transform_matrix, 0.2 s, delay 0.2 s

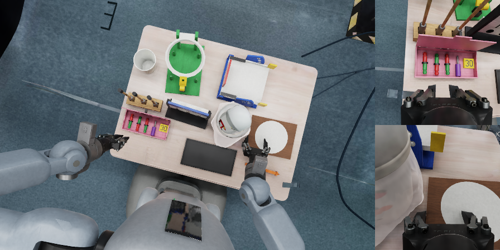R 344 -251 12, 65 -5 -76, 4 -99 11, 69. L 209 271 127, 26 -25 -93, 0 -97 26, 26. Camera 273 36 1138, 4 1 -100, 26 -97 0
right matrix: 0.757 0.041 0.652 0.344 0.100 -0.994 -0.054 -0.251 0.646 0.106 -0.756 0.012; gripper: 0.069
left matrix: 0.966 -0.002 0.260 0.209 0.065 -0.966 -0.250 0.271 0.251 0.258 -0.933 0.127; gripper: 0.026

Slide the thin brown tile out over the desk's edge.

right matrix: 0.758 0.035 0.651 0.351 0.098 -0.993 -0.061 -0.287 0.644 0.110 -0.757 0.011; gripper: 0.070
left matrix: 0.966 -0.002 0.260 0.209 0.065 -0.966 -0.250 0.271 0.252 0.258 -0.933 0.127
